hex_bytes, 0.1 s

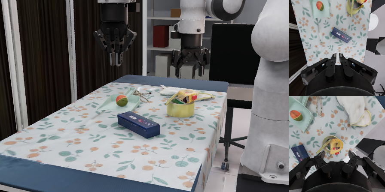R 168 261 1157, 0 100 0, 93 0 37, 85. L -83 159 923, 1 100 0, 93 -1 -37, 12. Camera 406, 0 28 96, 100 0 0

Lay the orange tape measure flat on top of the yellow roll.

done
